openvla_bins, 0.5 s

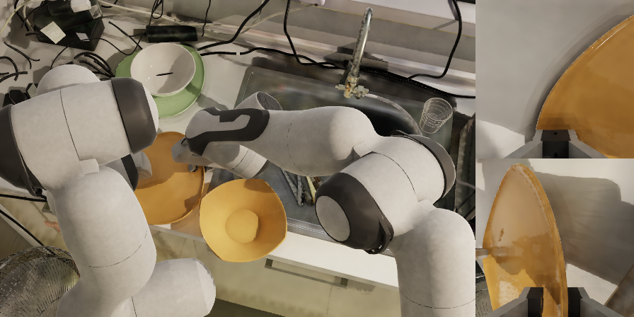R -94 23 1299, -57 48 66, 80 13 59, 17. L -303 65 1307, 0 45 89, 98 -17 9, 0. Camera 1415, 0 -46 -89

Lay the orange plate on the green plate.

129 128 128 129 128 127 44 128 128 128 128 128 128 0
